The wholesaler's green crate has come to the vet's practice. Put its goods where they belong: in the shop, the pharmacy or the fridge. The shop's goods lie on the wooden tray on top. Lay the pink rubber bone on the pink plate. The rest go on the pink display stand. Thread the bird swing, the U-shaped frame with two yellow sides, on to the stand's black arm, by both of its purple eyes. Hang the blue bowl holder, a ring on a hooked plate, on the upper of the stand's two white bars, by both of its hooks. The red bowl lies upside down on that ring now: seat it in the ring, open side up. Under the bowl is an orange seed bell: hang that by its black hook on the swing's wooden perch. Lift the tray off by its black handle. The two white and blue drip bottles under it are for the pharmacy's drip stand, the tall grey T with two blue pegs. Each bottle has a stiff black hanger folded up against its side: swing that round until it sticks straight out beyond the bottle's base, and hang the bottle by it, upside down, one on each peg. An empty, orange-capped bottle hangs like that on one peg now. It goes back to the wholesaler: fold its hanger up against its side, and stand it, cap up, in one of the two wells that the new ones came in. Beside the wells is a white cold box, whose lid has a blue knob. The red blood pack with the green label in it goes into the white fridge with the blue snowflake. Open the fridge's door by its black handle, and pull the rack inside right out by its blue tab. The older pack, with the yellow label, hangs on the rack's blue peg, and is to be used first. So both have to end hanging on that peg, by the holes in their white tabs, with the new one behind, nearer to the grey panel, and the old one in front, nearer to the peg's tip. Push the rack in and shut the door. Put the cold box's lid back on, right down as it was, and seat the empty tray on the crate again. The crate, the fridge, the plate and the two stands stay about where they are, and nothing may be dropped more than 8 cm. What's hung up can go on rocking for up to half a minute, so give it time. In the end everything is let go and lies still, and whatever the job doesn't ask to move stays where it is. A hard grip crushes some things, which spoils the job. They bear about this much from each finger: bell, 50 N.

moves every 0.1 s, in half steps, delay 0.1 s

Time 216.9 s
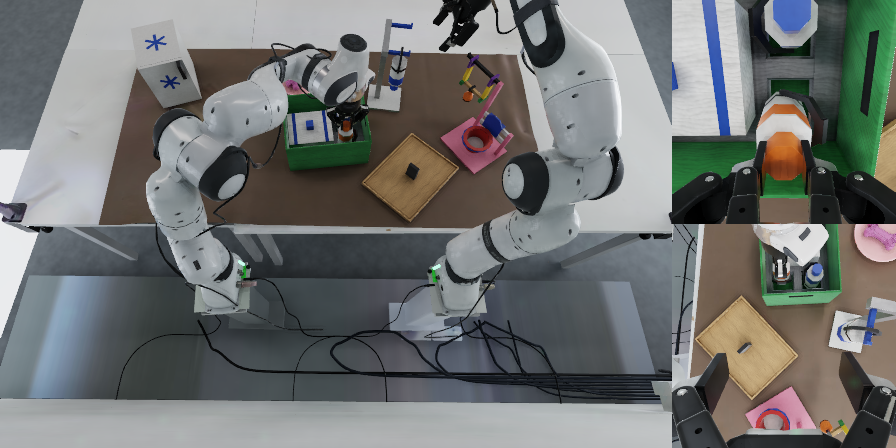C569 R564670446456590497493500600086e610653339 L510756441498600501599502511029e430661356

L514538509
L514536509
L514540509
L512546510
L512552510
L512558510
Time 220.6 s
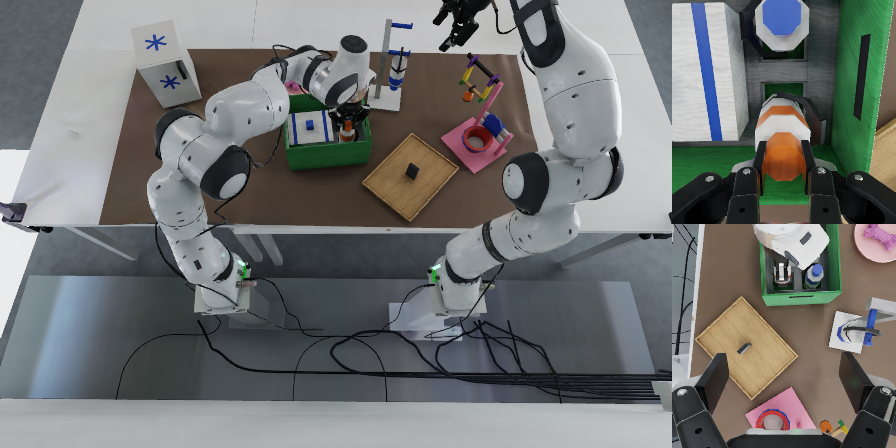C569 R564670446456590497493500600086e610653339 L512756442499600502599500510029e431661356

hold
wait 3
L502500500504502494490
L502502502508502490490
L502504500508502490490
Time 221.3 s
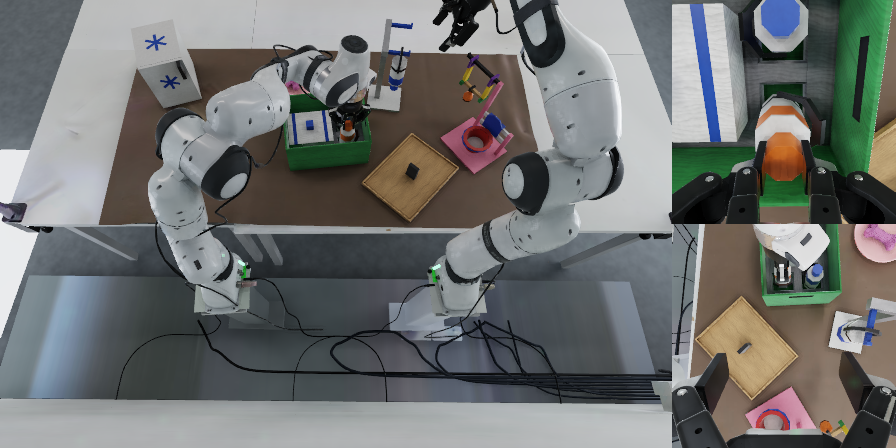C569 R564670446456590497493500600086e610653339 L512756442500600503599500510029e431661357

L498504496506502492490
L494504490504502494490
L492500490
L492498488
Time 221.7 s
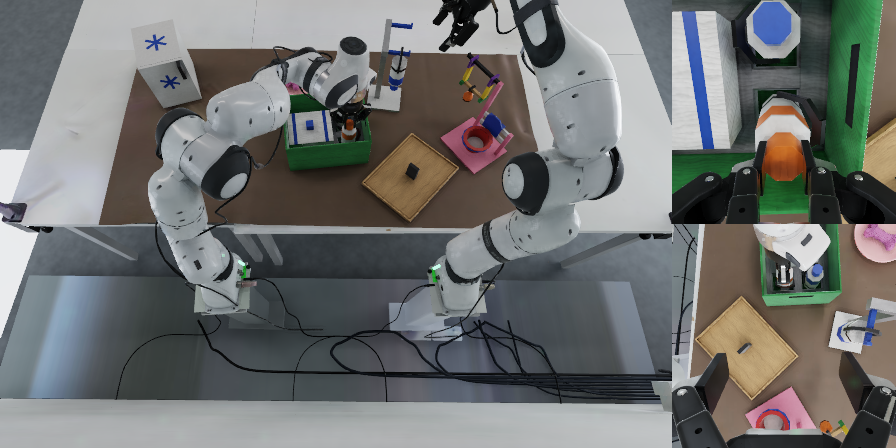C569 R564670446456590497493500600086e610653339 L513757443502600504599498510029e431661357

L492498488
L490498486
L490498488
L492498492
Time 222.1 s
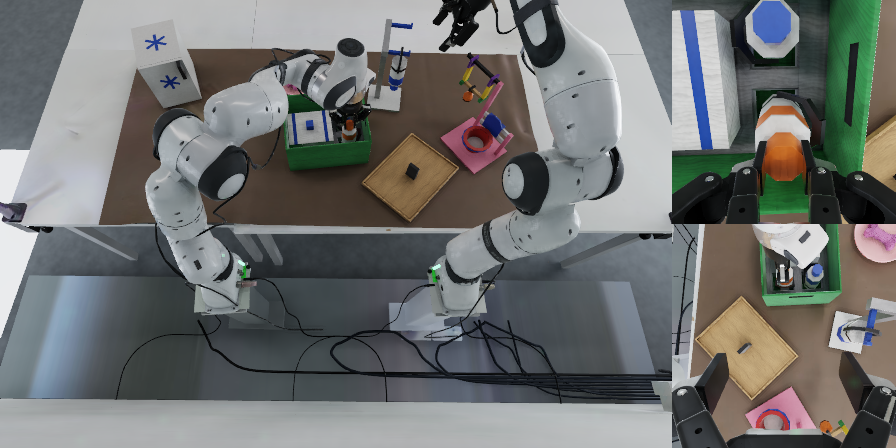C569 R564670446456590497493500600086e610653339 L513757443504600505599496510029e429661356

L496500496
hold
L502502504
L502502506
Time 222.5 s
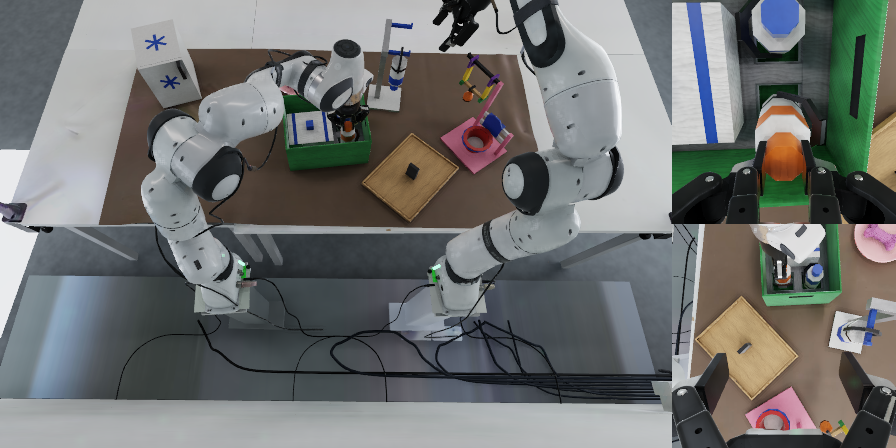C569 R564670446456590497493500600086e610653339 L512757441504600505599495510029e428660355

L502502506
L502502506
L502502506
L502502506
L502502506
